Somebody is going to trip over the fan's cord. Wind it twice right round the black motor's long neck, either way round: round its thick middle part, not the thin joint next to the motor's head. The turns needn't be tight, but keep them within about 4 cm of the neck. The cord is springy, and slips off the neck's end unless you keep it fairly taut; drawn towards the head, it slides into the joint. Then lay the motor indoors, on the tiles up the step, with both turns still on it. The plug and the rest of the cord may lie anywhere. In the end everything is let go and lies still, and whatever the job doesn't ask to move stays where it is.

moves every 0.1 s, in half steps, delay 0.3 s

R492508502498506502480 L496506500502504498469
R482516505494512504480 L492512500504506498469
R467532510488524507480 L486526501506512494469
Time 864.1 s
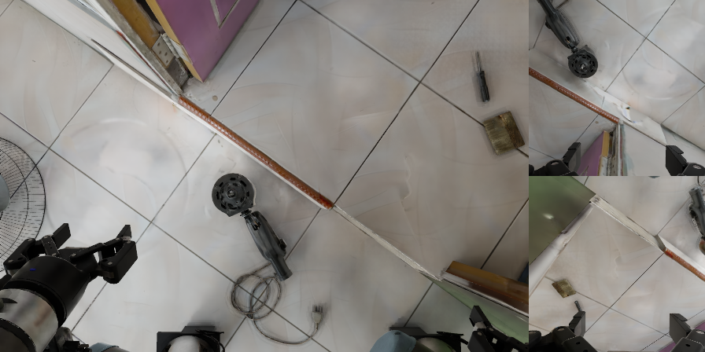C587 R588640210501586551400500501088 L441644236502589546400501502087

R451544515485534511490 L480536499508518492490
R431562520479548513494 L472550500511526489477
R413576525475558516500 L466560500515532487492
R392594530469572518500 L456574501519540485500
R374608533463582522500 L450584501523546483500
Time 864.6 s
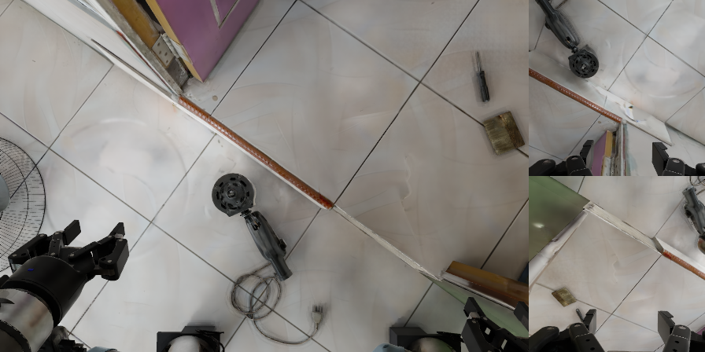C587 R585642210502588548400498508068 L440646236505588547400502505064

R362618536461590522500 L444592499525550481500
R354624537459596524500 L442598497527552478500
R352628537457598525500 L440600498527552478500
R350630537457600525500 L440600498527554478500
R348634537461604522500 L438600498529554478500
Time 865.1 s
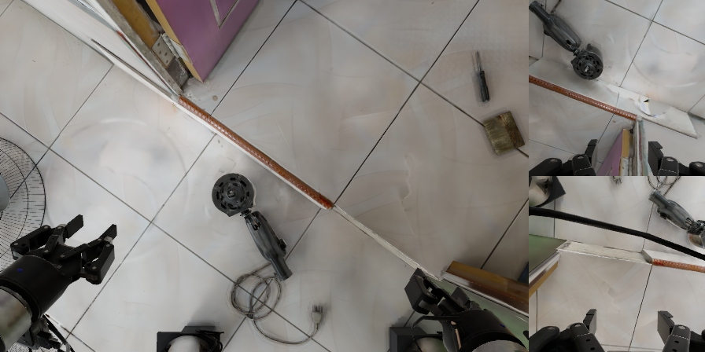C587 R568657215506596529412492547067 L433658236524582552405510528056

R348638537467606520500 L438600498529554478500
R350644539477608515500 L438600496529552476500
R352648539485610511500 L438600496529552476500
R354650539492612506500 L438600496529552476500
R354654539496612504500 L438598498529552476500
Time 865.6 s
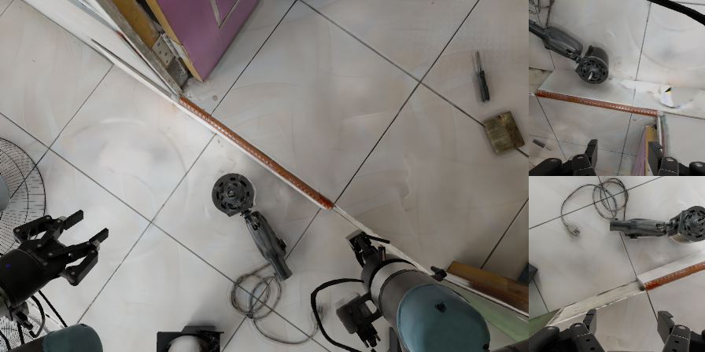C587 R546677221502600506450496586067 L425674236547571551418514556056

R356656537498614502500 L438600498529552476500
R356656537498614500500 L438600498529552476500
R356656537498614500500 L438600498527552476500
R356656539500614500500 L438600498527552476500
R362646538500608500500 L442596495525550479500
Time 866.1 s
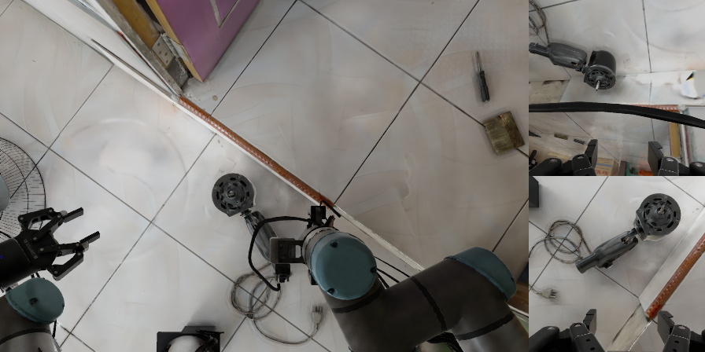C587 R524699227500600500506500600067 L416689236569558544439513578056

R370640536500602500500 L446590495525548479500
R386624531500590500500 L452580495523542481500
R397610526500580500500 L456572497519538483500
R415592521500566500500 L464558496517532487500
R429578518500556500500 L470550498513526489500
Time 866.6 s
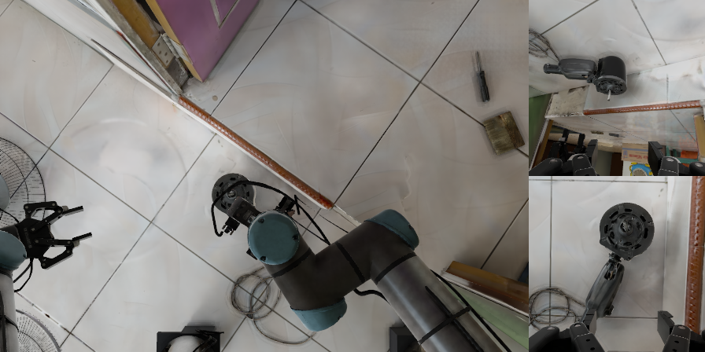C587 R503722233500600500560500580067 L407704235585544529464508593056

R447558515500542500500 L476538497510520491500
R459544510500530500500 L482528497508514494500
R474528508500518500500 L488518499506508496500
R484516505500510500500 L492510498504504498500
R490510503 L496506500
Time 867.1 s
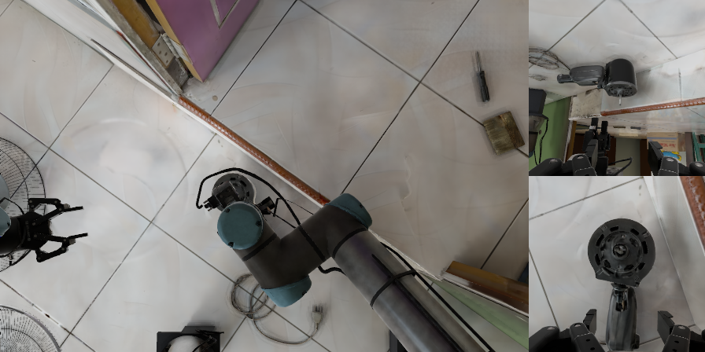C587 R491735236500600500583500555067 L401713235591536518480501598056

R494506500 L498504500
R496504500
hold
hold
hold
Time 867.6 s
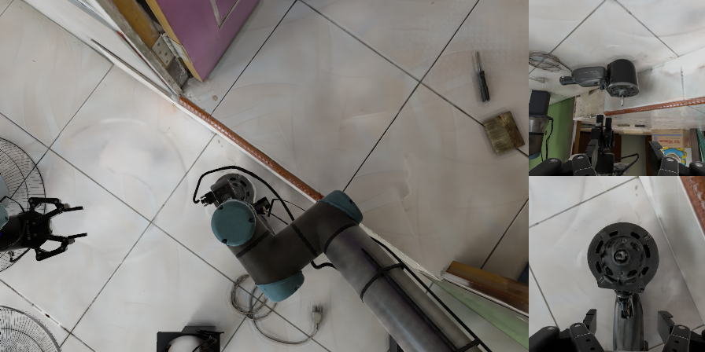C587 R489737237500600500587500550067 L400715235592534517482500598056

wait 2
R502516498
R502534496
R506568494
R507596490500502500500
R507618490
R509632487
R507628490
R506622492
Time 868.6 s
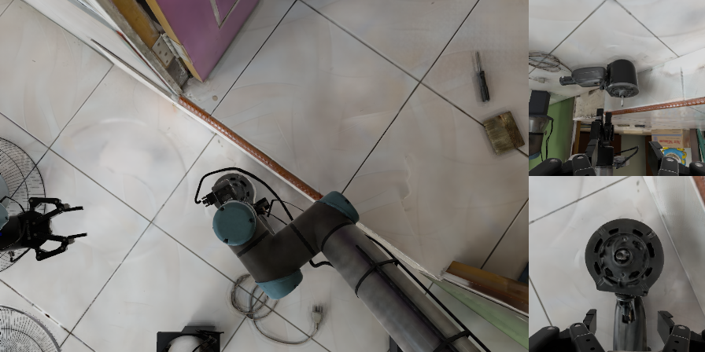C587 R489745237500600500587500550067 L400715235592534517482500598056

R504602494
R504586496
R504564496
R502546498
R502528498
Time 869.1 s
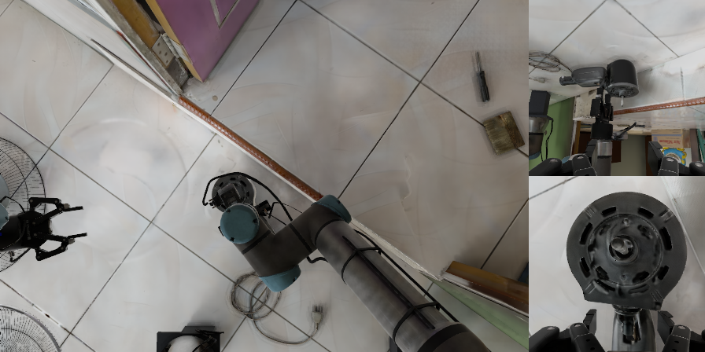C587 R489763236500600500587500549067 L400715235592534517482500598056

R502516498
R502508498
R502504498
hold
hold
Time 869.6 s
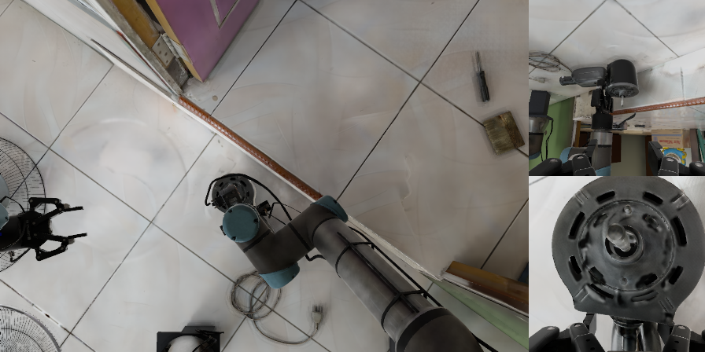C587 R489769235500600500587500549067 L400715235592534517482500598056

R502500500500502500460
R502500500500502500460
R500500500500502500460
hold
R500500502500500500460
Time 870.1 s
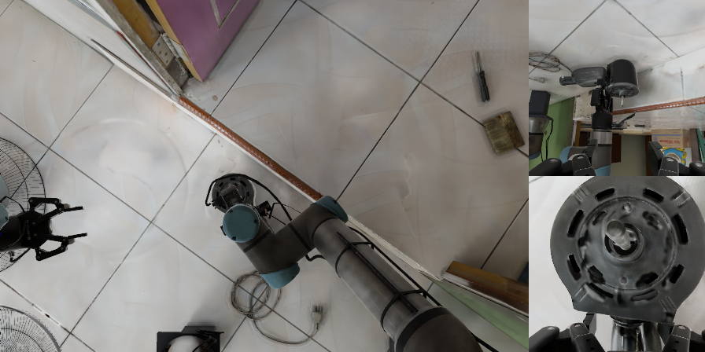C587 R490770235500600500587500549067 L400715235592534517482500598056

R500500502500500500464
R500500500500500500471
R500500500500500500471
R500500500500500500471
hold
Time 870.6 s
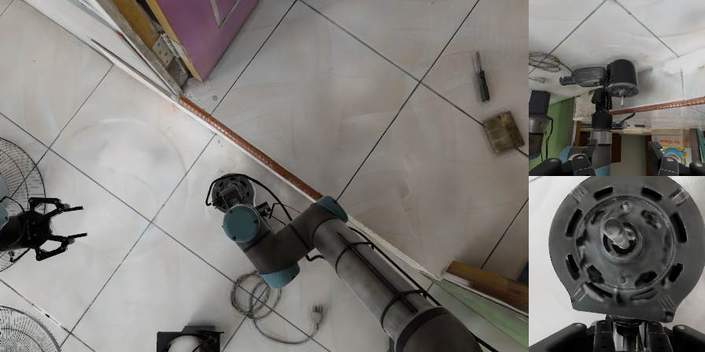C587 R490770235500600500587500548029 L400715235592534517482500598056

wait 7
R500486500
R502474500
R504448498
R504424500
R508394500
R510372499
R518342499502504500490
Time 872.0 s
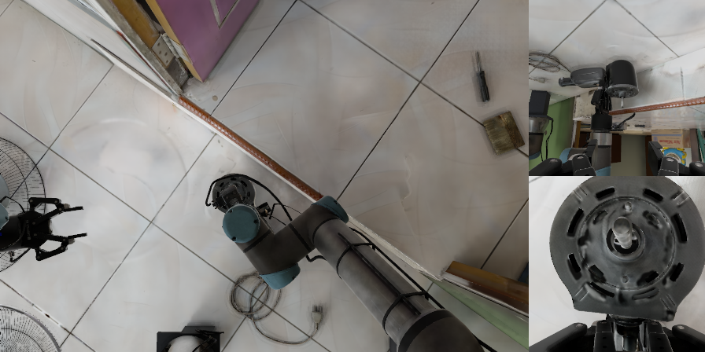C587 R490768235500600499587500548028 L400715235592534517482500598056

R524318499502508500490
R536304500502518500490
R550296503502526500490
R566296504502538502490
R581298507502546502490
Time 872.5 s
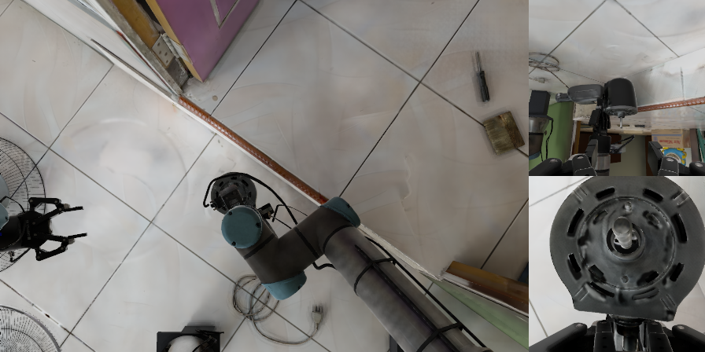C587 R492748234501600499588500547028 L400715235592534517482500598056

R591302509502554502490
R597304508500558500490
R601306510500562500490
R603308510500564500490
R605308510502564500490
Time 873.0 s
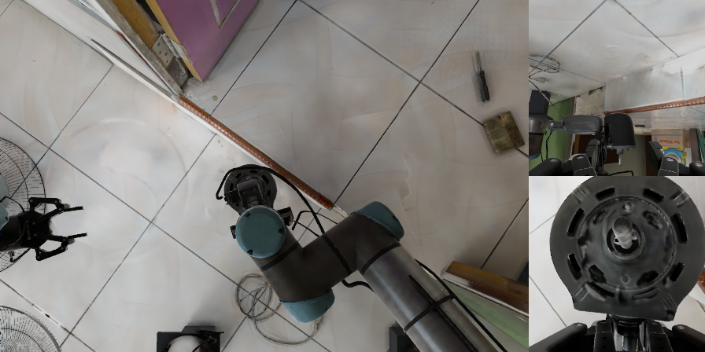C587 R502719235500600500596500529028 L400715235592534517482500598056

R605308510502566500490
R605306510502566500490
R603306510502568500490
R599304512502572500490
R595302516502576500490
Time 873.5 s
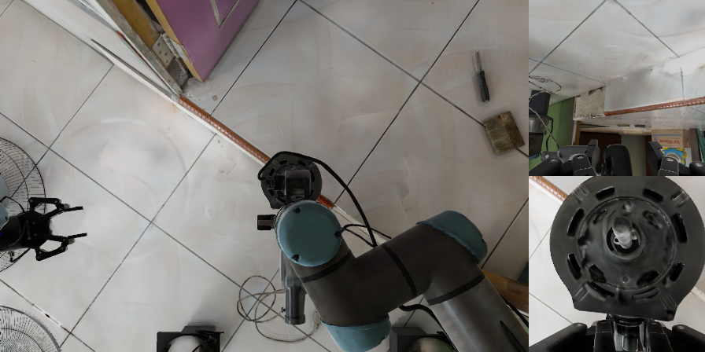C587 R517691236501600499600499496028 L400715235592534517482500598056

R585300521502582500490
R580298525502588500490
R568306528502588500490
R562316528502586500490
R552338527502578500490
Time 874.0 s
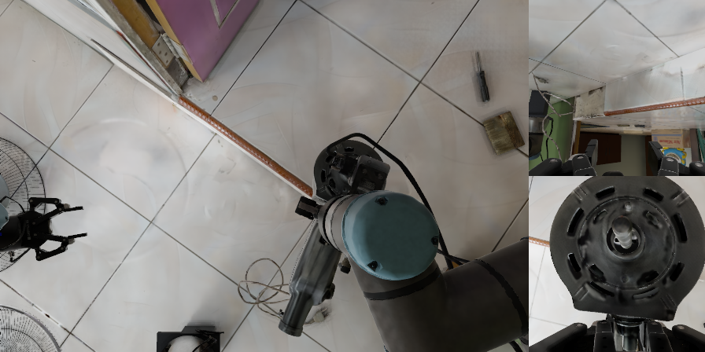C587 R532662239501600499591499459028 L400715235592534517482500598056

R546356525502570500490
R537380522502560500490
R531398518502550500490
R525424513500538500490
R519442509500528500490
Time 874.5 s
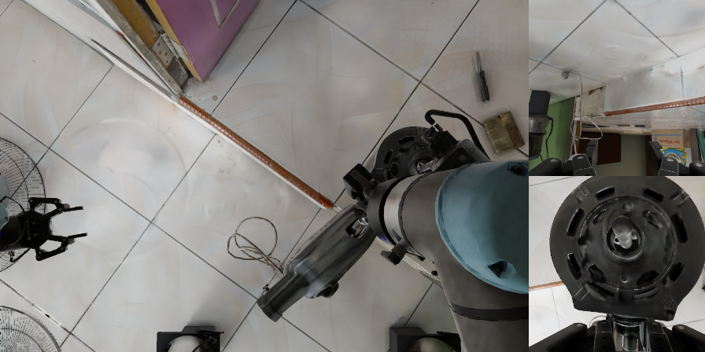C587 R540636243500600499566499425028 L400715235592534517482500598056

R512462505500518500490
R508476504500510500490
R504486502
R502492502
R502496502
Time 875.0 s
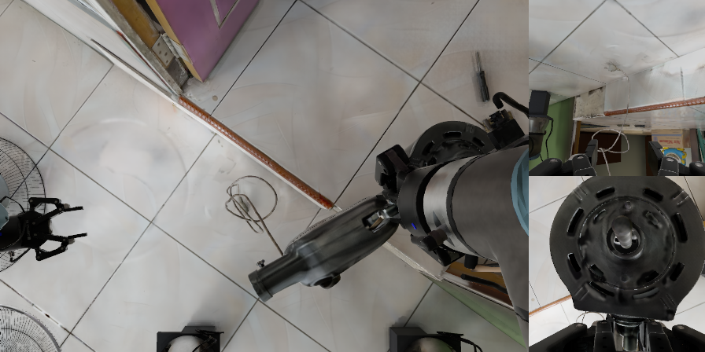C587 R544625245500600499550499413028 L400715235592534517482500598056

hold
hold
hold
hold
hold
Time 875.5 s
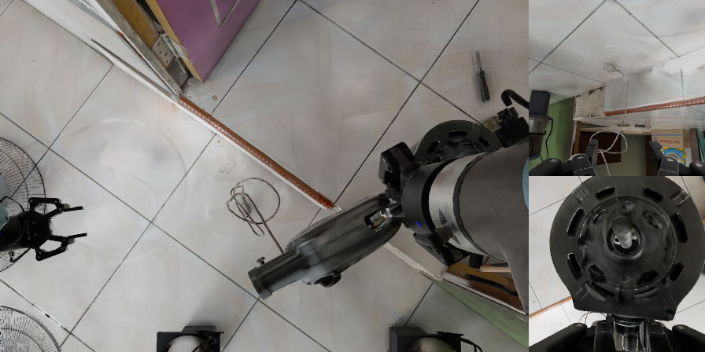C587 R544624245500600499549499413028 L400715235592534517482500598056

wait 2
L512502501498498500500
L524506503498496500500
L550512505498490502500
L571516508498484504500
L599522510498478504500
L621526513498472506500
L645532516496468506500
L623524513498474506500
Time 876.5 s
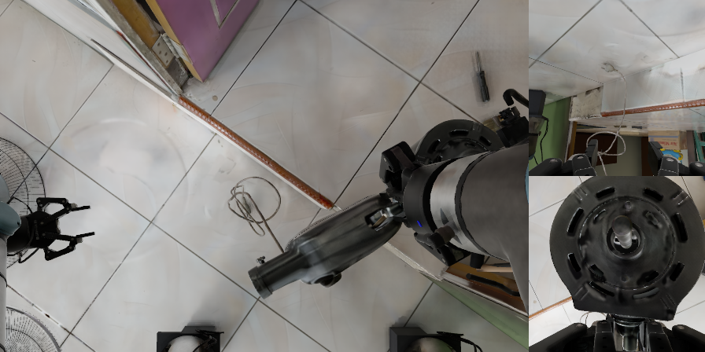C587 R544623246500600500549499413028 L405716235591535520479501598056

L625526513498472506500
L605518508498478504500
L607522510498476504500
L601516506498478502500
L605520510498478504500
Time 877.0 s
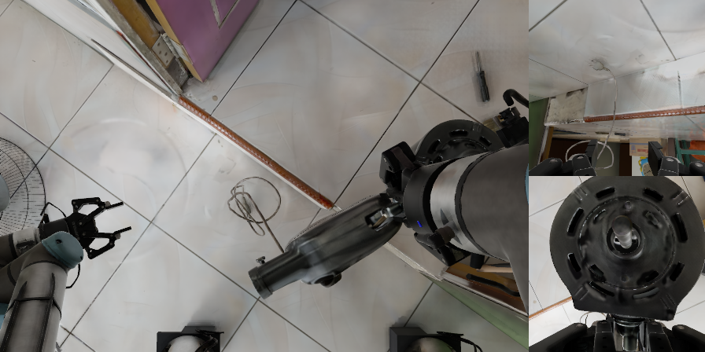C587 R544623246500600499549499413028 L424721238586539532465501594056

L603518506498478502500
L609520508498476504500
L594516504498480504500
L605520506498476504500
L586514505498480502500
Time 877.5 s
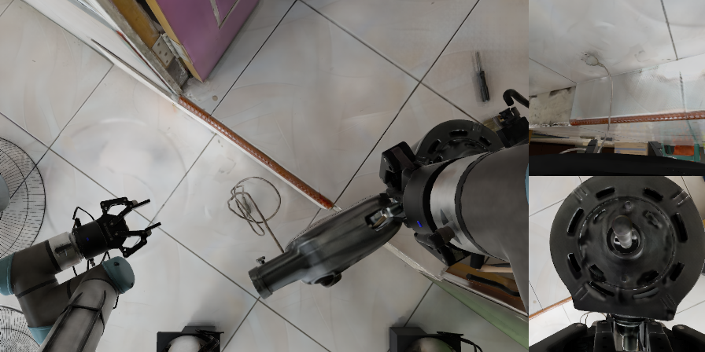C587 R544623246500600499549499413028 L439725240581541541454501589056

L593516507498478502500
L597518508498476502500
L593518509498478504500
L587516507500480504500
L568512506500484502500
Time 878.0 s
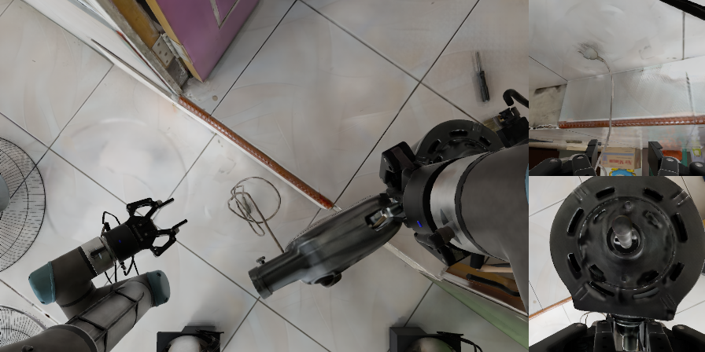C587 R544623246500600499549499413028 L453728241575544549445501583056

L552508505500488502500
L534506502500492500500
L520504501
L510502499
L504502500
